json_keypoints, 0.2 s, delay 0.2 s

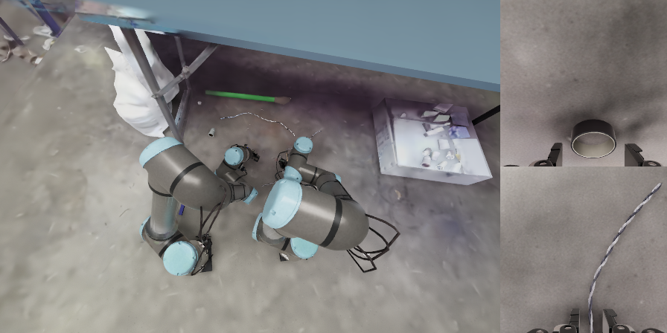R 371 -285 31, 0 1 -100, 67 74 0, 24. L 513 -102 32, 45 -36 -82, 63 78 0, 59. Camera -12 22 1068, 39 -9 -92, -12 -99 5
{"right": {"points": [371.5, -285.9, 150.9, 356.1, -301.2, 30.8, 385.8, -268.1, 31.0]}, "left": {"points": [458.6, -58.6, 130.4, 537.5, -70.9, 32.4, 488.0, -132.6, 32.3]}}

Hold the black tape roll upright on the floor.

{"right": {"points": [370.7, -284.8, 142.0, 356.3, -301.1, 21.9, 385.2, -268.0, 22.0]}, "left": {"points": [462.1, -61.3, 123.4, 540.9, -73.2, 25.2, 490.9, -135.2, 24.9]}}
